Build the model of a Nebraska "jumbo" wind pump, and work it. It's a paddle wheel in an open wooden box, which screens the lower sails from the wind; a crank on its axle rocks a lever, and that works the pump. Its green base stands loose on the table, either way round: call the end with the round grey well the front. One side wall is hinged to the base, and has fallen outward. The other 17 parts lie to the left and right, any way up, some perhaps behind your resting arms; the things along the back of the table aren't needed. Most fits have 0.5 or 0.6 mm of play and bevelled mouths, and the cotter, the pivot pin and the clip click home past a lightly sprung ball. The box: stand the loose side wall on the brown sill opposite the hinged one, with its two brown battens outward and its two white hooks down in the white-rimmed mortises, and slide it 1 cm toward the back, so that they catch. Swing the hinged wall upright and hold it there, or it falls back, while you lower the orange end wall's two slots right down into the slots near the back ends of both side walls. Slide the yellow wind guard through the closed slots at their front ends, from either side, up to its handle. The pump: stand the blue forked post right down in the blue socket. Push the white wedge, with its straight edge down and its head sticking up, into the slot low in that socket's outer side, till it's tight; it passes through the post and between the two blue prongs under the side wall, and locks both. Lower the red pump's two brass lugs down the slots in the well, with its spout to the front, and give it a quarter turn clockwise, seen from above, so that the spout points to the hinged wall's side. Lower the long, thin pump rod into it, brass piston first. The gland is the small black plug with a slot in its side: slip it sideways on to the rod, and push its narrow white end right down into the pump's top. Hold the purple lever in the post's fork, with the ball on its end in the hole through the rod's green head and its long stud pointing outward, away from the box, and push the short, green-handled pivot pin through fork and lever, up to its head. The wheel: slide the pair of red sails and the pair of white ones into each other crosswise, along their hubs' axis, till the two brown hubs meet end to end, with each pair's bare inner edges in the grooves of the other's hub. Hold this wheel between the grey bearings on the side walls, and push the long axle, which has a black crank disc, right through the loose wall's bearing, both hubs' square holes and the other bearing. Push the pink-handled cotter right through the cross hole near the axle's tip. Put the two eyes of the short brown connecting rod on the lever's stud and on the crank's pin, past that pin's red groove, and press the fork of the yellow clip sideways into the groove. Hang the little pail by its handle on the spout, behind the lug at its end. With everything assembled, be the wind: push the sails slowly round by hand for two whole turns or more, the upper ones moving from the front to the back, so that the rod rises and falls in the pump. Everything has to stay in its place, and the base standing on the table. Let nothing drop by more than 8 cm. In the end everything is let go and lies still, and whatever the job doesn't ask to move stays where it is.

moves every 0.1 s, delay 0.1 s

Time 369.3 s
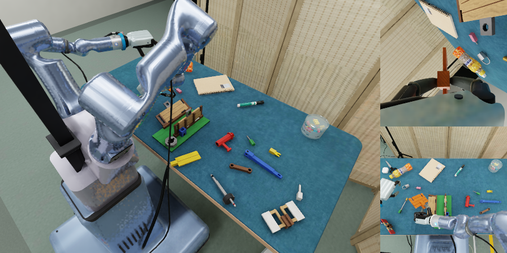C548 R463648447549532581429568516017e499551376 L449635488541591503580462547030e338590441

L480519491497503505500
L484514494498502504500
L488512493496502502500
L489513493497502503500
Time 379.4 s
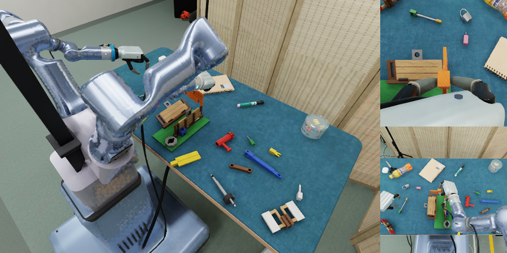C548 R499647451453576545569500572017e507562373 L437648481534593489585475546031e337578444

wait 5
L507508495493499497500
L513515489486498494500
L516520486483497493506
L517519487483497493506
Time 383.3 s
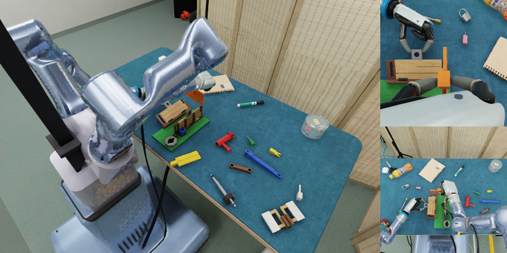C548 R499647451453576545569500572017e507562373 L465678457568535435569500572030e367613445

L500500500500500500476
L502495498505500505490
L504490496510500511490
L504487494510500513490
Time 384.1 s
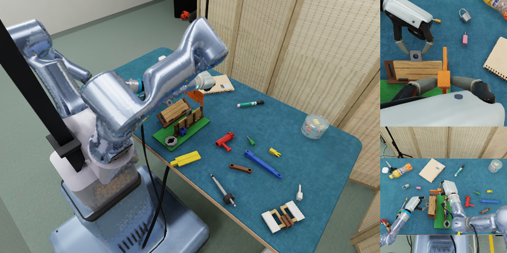C548 R499647451453576545569500572017e507562373 L468672453551570451570499572030e360608446

L509489491509498512490
L510490491510499512490
L511491491511499513490
L511492490511499513490
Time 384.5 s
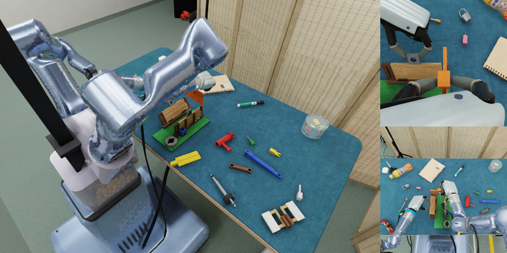C548 R499647451453576545569500572017e507562373 L472669450536586464569501572030e372605452

L511493489511499512490
L511495490510499511490
L510496491509500510490
L508497492507500508490
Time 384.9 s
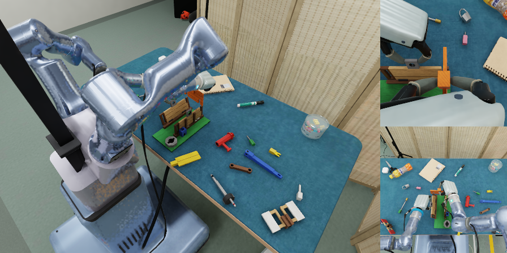C548 R499647451453576545569500572017e507562373 L475668447523594477569501573030e386605454

L505498494504500504490
L505499494503500503490
L506499494505500505490
L507499493506500507490
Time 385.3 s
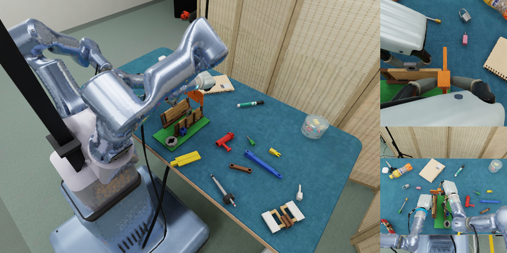C548 R499647451453576545569500572017e507562373 L476667446516597484568501573030e395606452

L507499493506500506490
L505500495503500503490
L502500497
hold
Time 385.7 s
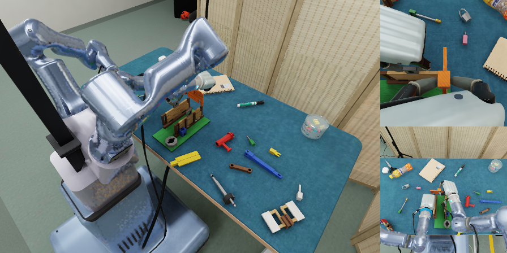C548 R499647451453576545569500572017e507562373 L478667444511599489568501573030e402607449

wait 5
R501503499499499500490
R501506498
R501505499
R501506499498499500490
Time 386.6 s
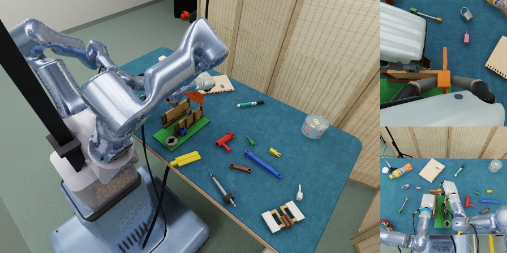C548 R499649451453577544568500573017e507563373 L478667444511599489568501573030e402607449

R502506499498498499490
R502505498
R502502499
hold
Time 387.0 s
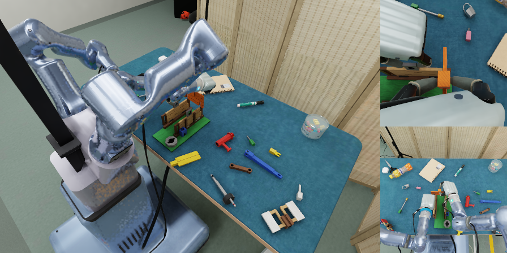C548 R500650451453578541567501574017e507563373 L478667444511599489568501573030e402607449

hold
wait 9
R500504499
R499507499
R500507499
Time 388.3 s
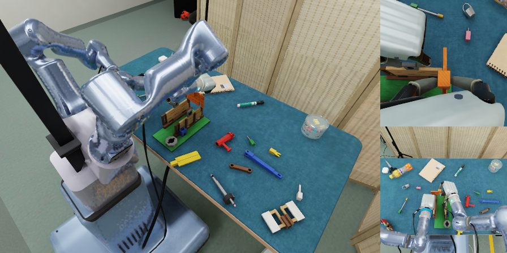C548 R499651451453577542567500575017e507564373 L478667444511599489568501573030e402607449

R500508498
R501510497
R501509496
R502508494497501500490
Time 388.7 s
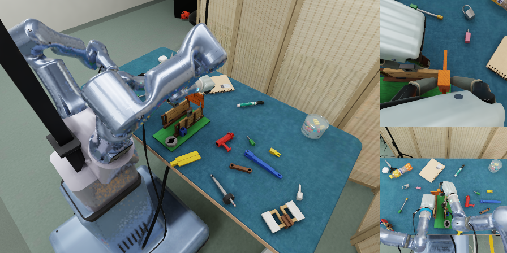C548 R499652452453577543566499575017e506566373 L478667444511599489568501573030e402607449

R503507494497502500490
R503507494497501500490
R503507494
R503507494
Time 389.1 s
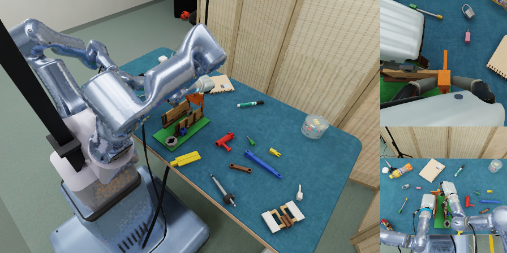C548 R499652452453577543567500575017e507566373 L478667444511599489568501573030e402607449

R503507494
R503507494
R503507494
R503507494
R503507494
R503507494
R503507494
R503507494
R503504493500501502490
R504501493501501504490
R504499494502500505490
R503498495503500505490
